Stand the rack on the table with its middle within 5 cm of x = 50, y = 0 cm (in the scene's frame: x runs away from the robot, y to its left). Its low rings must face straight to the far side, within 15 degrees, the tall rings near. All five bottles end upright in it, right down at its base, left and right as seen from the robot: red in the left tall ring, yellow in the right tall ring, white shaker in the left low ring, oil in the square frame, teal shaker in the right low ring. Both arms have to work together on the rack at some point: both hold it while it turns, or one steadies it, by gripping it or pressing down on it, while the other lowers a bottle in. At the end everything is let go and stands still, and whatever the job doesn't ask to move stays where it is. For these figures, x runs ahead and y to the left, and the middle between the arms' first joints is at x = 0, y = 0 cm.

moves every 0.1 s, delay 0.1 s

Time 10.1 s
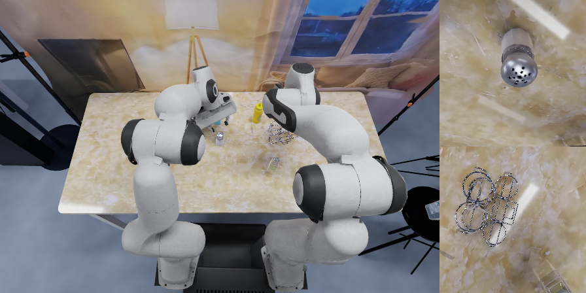C563 R570730399502600495549495413037e567630291 L500755405527584453587500550063e462647329

R503506524499517499500
R503505520499514499500
R502505514499509499500
R502505512499507499500
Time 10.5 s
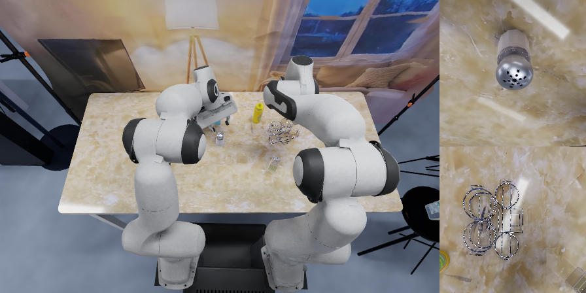C563 R572732408502600493528493404037e569633302 L501756405527584453587500550063e462648330

R501503510499507500500
R502503511499506500500
R501502508499503500500
R500503506500502500500
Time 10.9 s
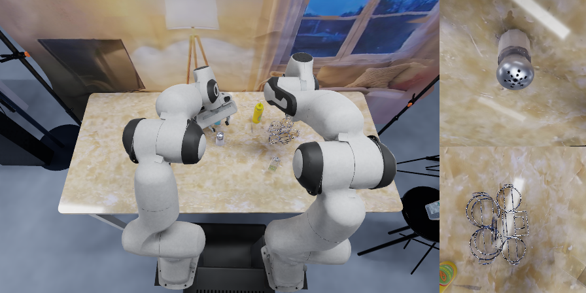C563 R573734412501600492520492402037e570634306 L501756405527584453587500550063e462648330

R500502505
R501503507500501500500
R501504508499502500500
R500503507
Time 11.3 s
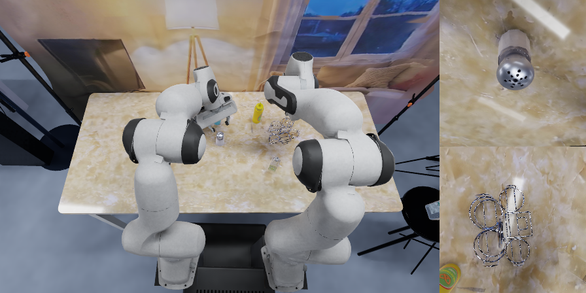C563 R573735414501600492518492402037e570635308 L501756405527584453587500550063e462648330

R500501504
hold
hold
hold
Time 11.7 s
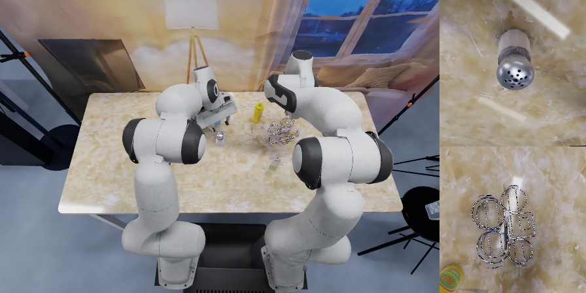C563 R573735416501600492517492402037e570636310 L501756405527584453587500550063e462648330

hold
R504503502 L500503501
R508506503 L500507501
R515515506 L501516503
R520522508 L501524504
R517529506 L501529505
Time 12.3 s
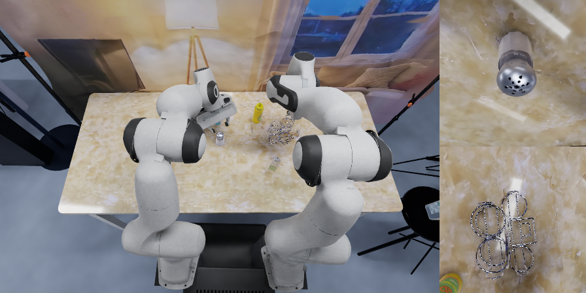C563 R576738417501600491516491402037e571637312 L500758405527584453587500550063e462649331

R510531504 L501530504
R501526502 L501529503
R500521501 L501528502
R500509500 L501522503
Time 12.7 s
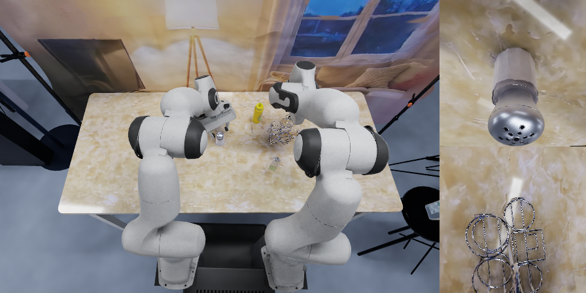C563 R581751418501600491517491402037e573641318 L500771405527584453587500550063e463655337

R500502500 L501516503
R500498500501500499463 L501507502500499500460
R500499500501500499463 L501503501500499500460
R500500499500500500479 L501500501500500500460
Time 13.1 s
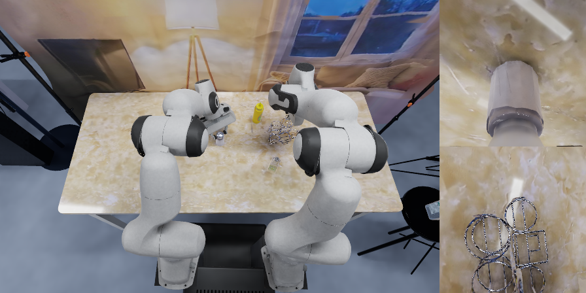C563 R581752418501600492517492402011e573642319 L500777406527584453586501550042e463658339

L501500501500500500464
L501500501500500500464
L501501501500500500464
R500495500
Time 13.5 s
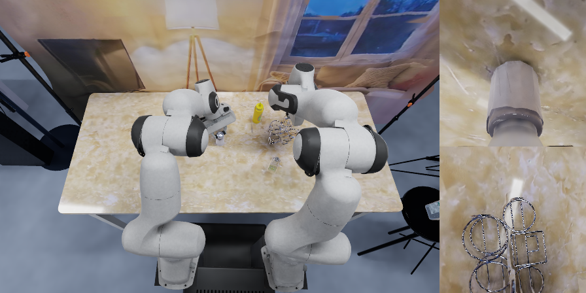C563 R581752418501600491516491402003e573642319 L501777406527584453586501551037e463658339

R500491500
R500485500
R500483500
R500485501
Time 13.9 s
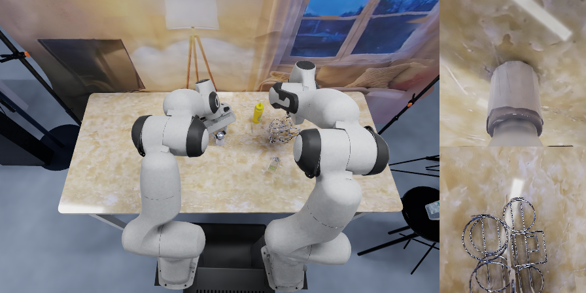C563 R581748418501600492517492402003e573641317 L501777406527584453586501551037e464658339

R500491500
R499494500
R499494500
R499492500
